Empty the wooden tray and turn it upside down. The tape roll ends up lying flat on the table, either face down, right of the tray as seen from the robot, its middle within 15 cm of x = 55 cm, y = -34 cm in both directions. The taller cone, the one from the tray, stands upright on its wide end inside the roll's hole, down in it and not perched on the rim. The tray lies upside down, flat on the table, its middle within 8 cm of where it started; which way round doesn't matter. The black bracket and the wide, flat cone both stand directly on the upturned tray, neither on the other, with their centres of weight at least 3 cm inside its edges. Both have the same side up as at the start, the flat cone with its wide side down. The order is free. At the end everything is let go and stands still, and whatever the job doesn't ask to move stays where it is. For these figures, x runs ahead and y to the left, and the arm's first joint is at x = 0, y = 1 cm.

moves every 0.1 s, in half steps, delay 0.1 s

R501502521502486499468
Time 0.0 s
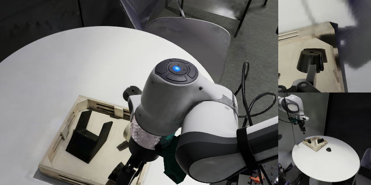C551 R493676330477597490451480415084e621576325

R504502540505472497468
R506504564508458494471
R506502578510452492481
R502500585511448490490
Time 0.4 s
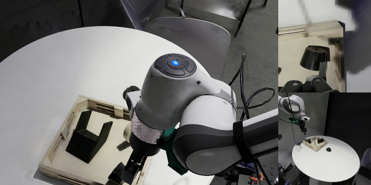C551 R494677336479597489465483408053e619576326

R502500587511446490500
R502500587511444490500
R500502587513442491500
R500502587513442491500
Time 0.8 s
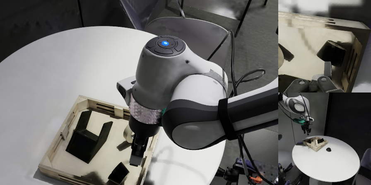C551 R495678348485598490490488401052e616576328

R500502587513442491500
R502500587513444491500
R501500589513444491500
R503500590511444490500
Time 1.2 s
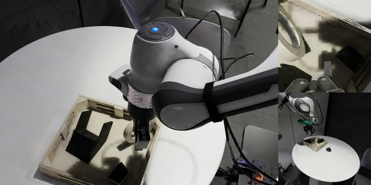C551 R496679360491599492517494402052e612576331

R502498587511444490500
R501498566508458492500
R499498560508464492500
R501498552508466492500
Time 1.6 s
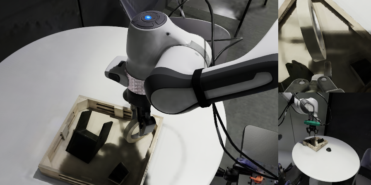C551 R497679370495600495538497408052e608577333

R501496550508468494500
R500496546508472494500
R501494542505476495500
R502494538505480495500
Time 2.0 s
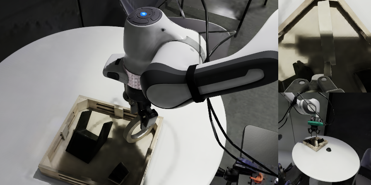C551 R497680375497600497550499414052e606578334

R501494535505482495500
R501494535505482495500
R502494533503482495500
R502496532503484495500
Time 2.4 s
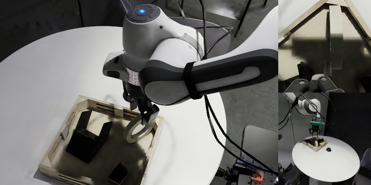C551 R497680378498600499557500418052e605578335

R501494527503488495500
R501494521503492497500
R502494517503494497500
R502494515
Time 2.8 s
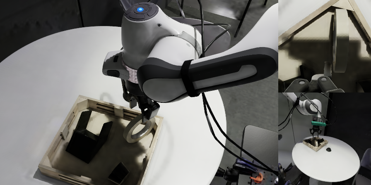C551 R497680379499600499560500420052e604578335

R503494513
R503494513
R503494513
R503494513
R503494513
R501494511
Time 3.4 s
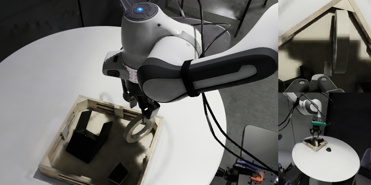C551 R497680380500600500561500420052e604578335

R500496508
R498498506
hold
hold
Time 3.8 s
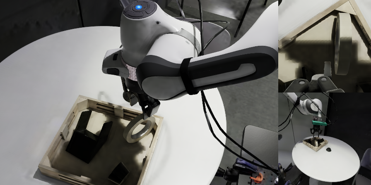C551 R497679381500600500561500421052e603578336

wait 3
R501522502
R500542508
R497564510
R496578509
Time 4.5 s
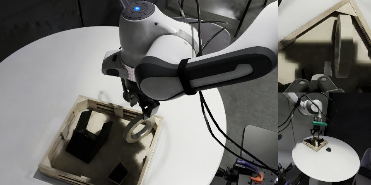C551 R497682382502600500561499421052e601579337

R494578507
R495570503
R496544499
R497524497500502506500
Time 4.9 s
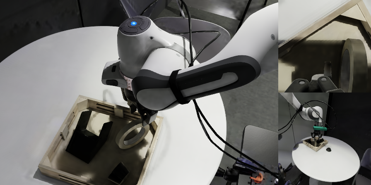C551 R497693383503600500561498421052e597580338

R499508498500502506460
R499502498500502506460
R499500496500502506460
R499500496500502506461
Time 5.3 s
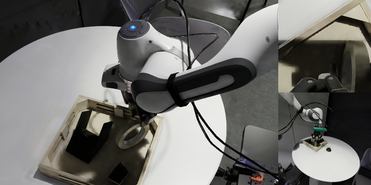C551 R497694383503600500561498421030e596581338

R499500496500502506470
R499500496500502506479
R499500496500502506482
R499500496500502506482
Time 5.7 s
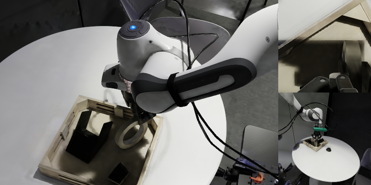C551 R496694384503600500561498421018e596581338

R502500494498502506482
R503500495
R503500495
R503500495
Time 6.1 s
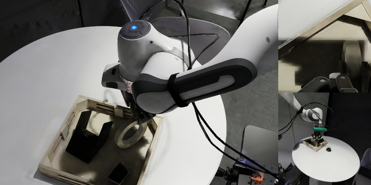C551 R496694384502600500561499421018e596581338

R503500495
R504476493
R504452493
R504418493
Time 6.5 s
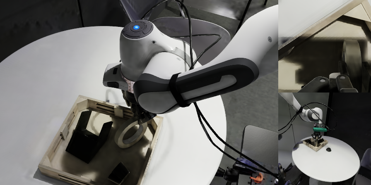C551 R496693384500600500561500421018e598580338

R506390491
R508388492
R506398493
R503432495
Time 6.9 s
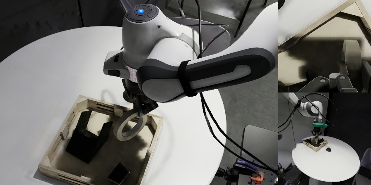C551 R497677383498600500561502421018e604578336

R503464497
R501486496500500494490
R501494498500500494490
R501494498500500494490
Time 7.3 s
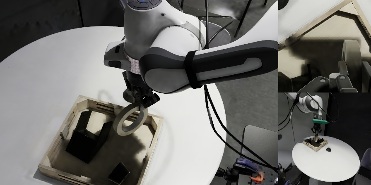C551 R497675383498600500561502421018e606578335

R501494498500500494490
R501494498500500494490
R501494498500500494490
R501494498500500494490
R498494499
R496494501
R494498500
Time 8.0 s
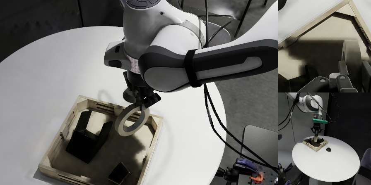C551 R498674382499600500561500421018e605578335

R494502500
R496504501
R498504501
hold
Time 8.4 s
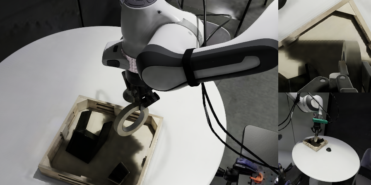C551 R497674382500600500561500421018e605578335

hold
hold
hold
hold
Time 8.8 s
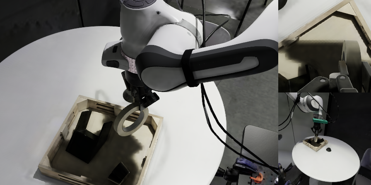C551 R497674383500600500561500421018e604578336

hold
R519502515511506505490
R539502531524512510490
R559508544534516519490
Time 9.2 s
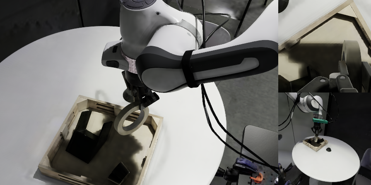C551 R498675386500600507558506419018e607577335

R579512547541518525490
R596518546542518528490
R603524541544518528490
R581520521531512523490
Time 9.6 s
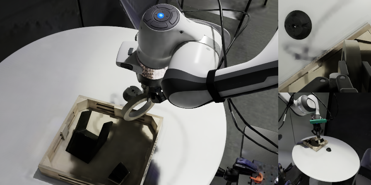C551 R506677395493596528550528418018e614576332

R578524518529512522490
R576524524533512525490
R561518520525508521490
R569526520527510522490
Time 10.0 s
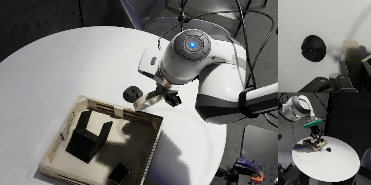C551 R516680401488589545541545421018e622576328

R574526526531512523490
R559520518526510519490
R566528517526510519490
R569530522530512520490
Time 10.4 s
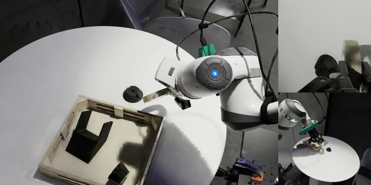C551 R523684406484579559532560427018e624576324

R558524517524510519490
R563534519524510519490
R565540521528512520490
R558536515524510519490
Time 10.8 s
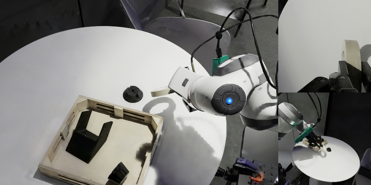C551 R531687412482566572522575437018e622576322

R553550512517510513490
R543560509514508510490
R532566504509506506490
R523574498503504503490
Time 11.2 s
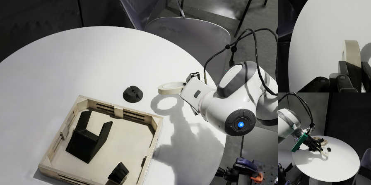C551 R536693415480557580514582445018e619576324

R516558494
R512540493
R511534488498502499530
R510532486498500499530
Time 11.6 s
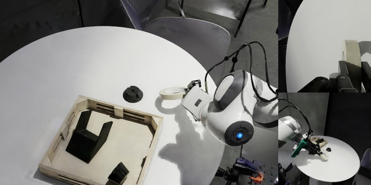C551 R537700415481557580513582445019e615576328

R511540482499500498529
R514546479499500498521
R515550475497500497512
R516552471
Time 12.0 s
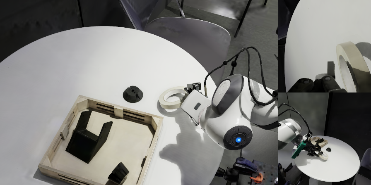C551 R537703414481556580512583445049e613576330

R520542462
R523532459
R526524457
R526516463
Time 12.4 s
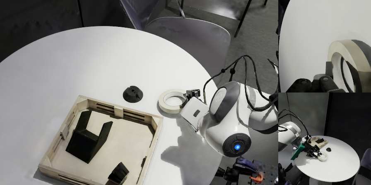C551 R537707411480557580513582444049e611577332

R529512468
R529510468
R531508467
R532506465
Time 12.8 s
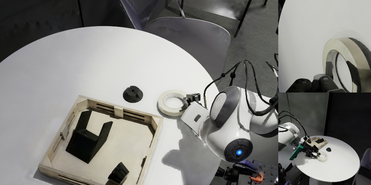C551 R537709408479557579514582445049e611577331

R534504464
R535502470
R533502476
R534502480
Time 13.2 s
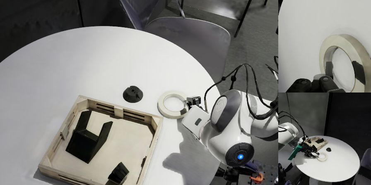C551 R537709406479557579514582445049e611577331

R532502481
R531504483
R531504483
R531504483
R531504483
R531504483
R527502484
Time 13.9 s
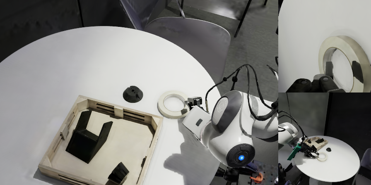C551 R539710405480558579513582444049e612576329

R517498490
R510496494
R504496499
hold
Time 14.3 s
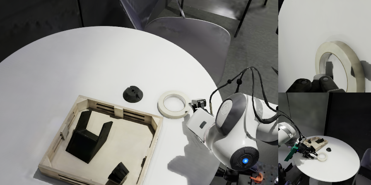C551 R541709404481557580513582444049e613576328

hold
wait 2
R500472494
R501440490
R481428468489504503519
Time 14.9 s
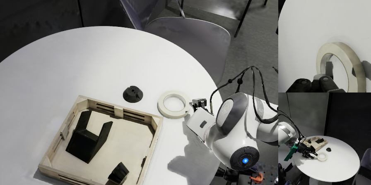C551 R541707404483558580513582444049e616576325

R464428449479508511519
R465444452480506511516
R455466445474510514508
R448486439467512514500
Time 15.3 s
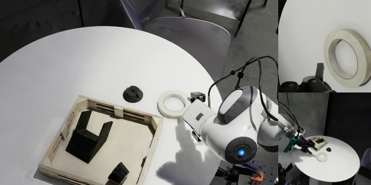C551 R537698397484564576504577436068e623576319

R457500451472510511500
R445500450470510513500
R436500446465514514500
R443500458472510511500
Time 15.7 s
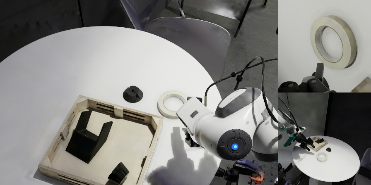C551 R530697387486574565492565424069e625576317

R433500456470510513500
R430504451465514514500
R440508461470510511500
R433508457468510512500
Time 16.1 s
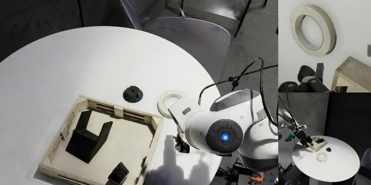C551 R524696380485581557482554418069e625576318

R428510452463514513500
R437510465470510511500
R430508459468512512500
R425508454465514514500
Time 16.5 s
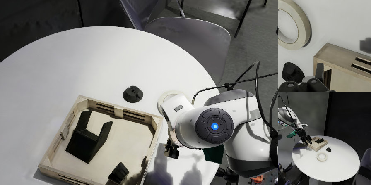C551 R518696372484587546473541413069e624576320

R437508465470512511500
R430508461470512513500
R424508457465514516500
R434508468472512513500
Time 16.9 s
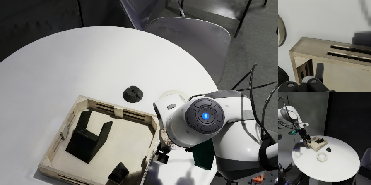C551 R511696363481592533463524410069e621576323

R429508463470512513500
R424508459467516514500
R434508468474512512500
R433508470474512512500
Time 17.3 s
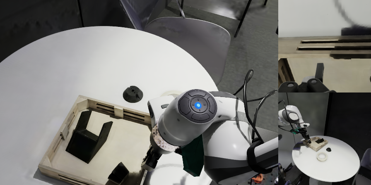C551 R504696355477595521454508411069e618576325

R436508475476510512500
R438508476476510512500
R444508483481508509500
R449508489483508508500
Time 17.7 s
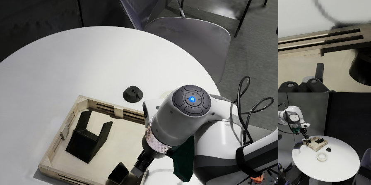C551 R498696349473596511449495414069e616576326

R454508494488506507500
R457508497490506508500
R461510500490504506500
R463510501490504506500
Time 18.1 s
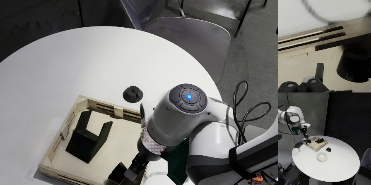C551 R495696346471595506446489417069e614576326

R462508502490504506500
R462508504492504506500
R465508507495502505500
R470510513
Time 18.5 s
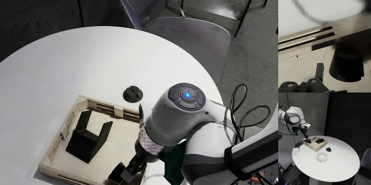C551 R493695344469595503444484419069e613576327

R473510516
R475510516
R475508516
R477508517
R477508517
R477508517
R477508517
R477508517
